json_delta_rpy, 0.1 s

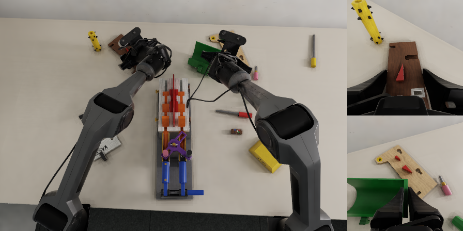R 525 -138 66, 62 -22 -75, -36 -93 -2, 7. L 576 205 18, 52 56 -64, 73 -68 0, 68. Camera -3 12 840, 38 3 -93, 5 -100 -1

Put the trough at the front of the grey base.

{"right": {"grip": 0.00}, "left": {"position": {"x": 0.0, "y": -0.2, "z": 7.1}, "rotation": {"roll": -0.1, "pitch": -0.1, "yaw": 0.2}, "grip": 0.57}}
